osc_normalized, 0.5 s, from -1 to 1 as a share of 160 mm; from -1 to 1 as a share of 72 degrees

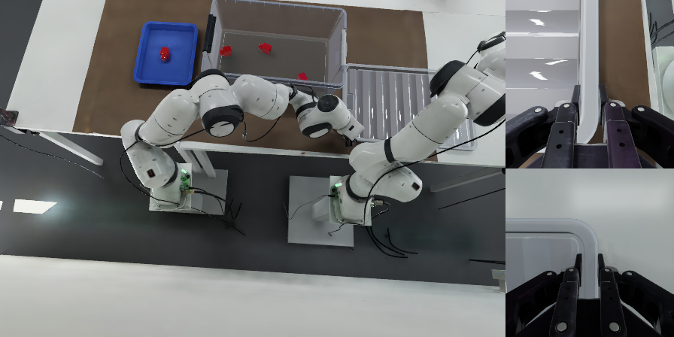R 522 -919 24, 25 4 -97, -1 -100 -4, 20. L 205 -387 21, -1 -56 -83, -100 1 0, 20. Camera -277 30 1180, 26 1 -97, 8 -100 1

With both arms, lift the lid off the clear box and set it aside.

[-0.001, -0.001, -0.015, -0.009, 0.014, -0.001, 0.99, 0.000, 0.003, -0.004, -0.009, 0.013, -0.003, 1.00]
